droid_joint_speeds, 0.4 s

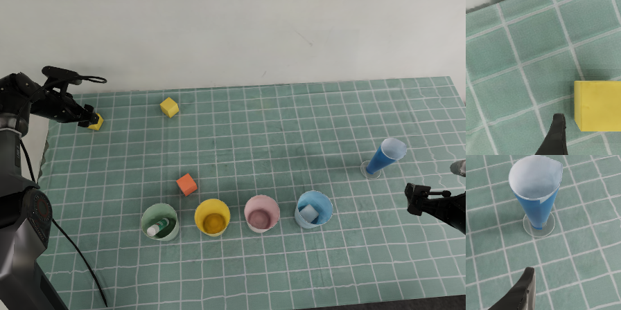R joints -15 49 -39 1 43 -1, 236 -358 174, 61 -19 -77, -27 -96 2, 100. L joints 15 132 -120 -14 62 37, 540 394 60, 36 -12 -93, -33 -95 0, 59. Camera 95 41 694, 43 -3 -90, -7 -100 0

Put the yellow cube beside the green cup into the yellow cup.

[0.00, 0.00, 0.00, 0.01, 0.00, -0.01, 0.00, -0.02, 0.06, 0.01, -0.01, -0.07, 0.01, 0.42]
